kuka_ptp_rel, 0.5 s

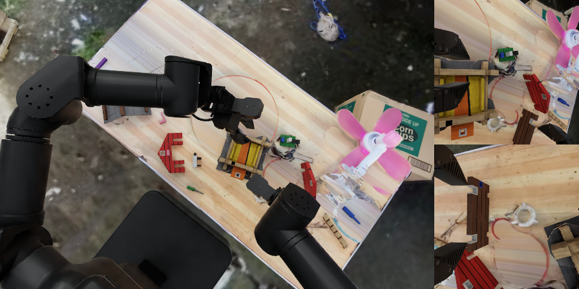R joints -116 -33 128 -113 -58 69 39, 426 -232 113, -1 -27 -96, 100 -4 0, 91. L joints -104 33 -108 -85 76 45 -27, 549 28 160, 17 -46 -87, -94 -34 0, 37. Camera 342 -12 985, 14 11 -98, 62 -78 0

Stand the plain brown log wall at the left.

R: GRIP(91.0)
L: PTP_REL {A1 -6.73, A2 -0.13, A3 -7.45, A4 -5.22, A5 -12.06, A6 0.48, A7 -7.70}
L: GRIP(91.1)
